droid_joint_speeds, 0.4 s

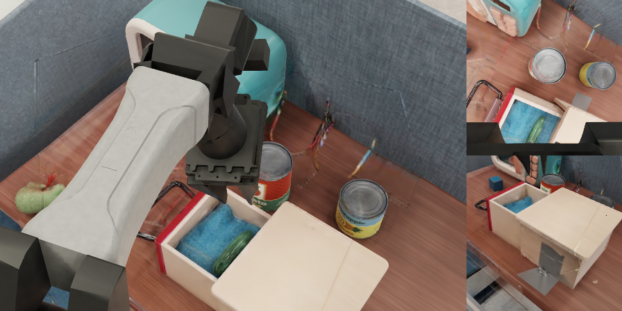R joints 19 91 81 -63 9 -12, 301 66 154, 32 -5 -94, 46 -86 21, 29. Camera -11 -175 849, 43 34 -84, 62 -78 0

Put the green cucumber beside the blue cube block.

[0.13, 0.02, -0.04, 0.00, 0.06, -0.05, 0.59]
